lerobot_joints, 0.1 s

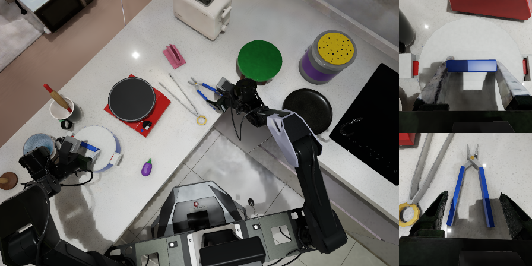R joints 17 144 -89 -25 19 -17, 558 -102 43, 61 55 -57, 67 -75 0, 75. L joints 22 116 -54 -11 -39 43, 415 390 89, 59 -40 -70, -56 -83 -1, 64. Camera 206 25 933, 23 -4 -97, -17 -98 0
{"right_j1.pos": 17.0, "right_j2.pos": 143.6, "right_j3.pos": -89.5, "right_j4.pos": -24.8, "right_j5.pos": 19.0, "right_j6.pos": -16.9, "right_grip.pos": 74, "left_j1.pos": 22.4, "left_j2.pos": 115.6, "left_j3.pos": -54.1, "left_j4.pos": -11.3, "left_j5.pos": -38.6, "left_j6.pos": 43.4, "left_grip.pos": 63}

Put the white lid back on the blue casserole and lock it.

{"right_j1.pos": 16.7, "right_j2.pos": 143.7, "right_j3.pos": -89.4, "right_j4.pos": -24.7, "right_j5.pos": 19.2, "right_j6.pos": -17.1, "right_grip.pos": 75, "left_j1.pos": 22.6, "left_j2.pos": 115.8, "left_j3.pos": -54.4, "left_j4.pos": -11.0, "left_j5.pos": -39.0, "left_j6.pos": 44.1, "left_grip.pos": 88}
